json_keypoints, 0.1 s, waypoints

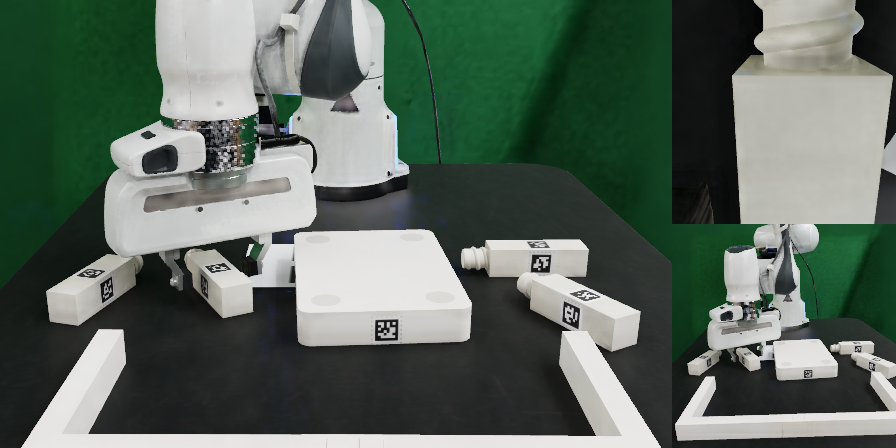R 366 -149 24, 0 0 -100, -41 91 0, 57. Camera 1109 -85 315, -95 6 -31, 7 100 0
{"arm": {"points": [366.7, -149.5, 144.4, 382.2, -184.2, 24.3, 350.3, -114.3, 24.5]}}

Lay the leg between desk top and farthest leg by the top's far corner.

{"arm": {"points": [368.2, -149.5, 138.4, 383.9, -184.2, 18.4, 352.6, -114.6, 18.4]}}
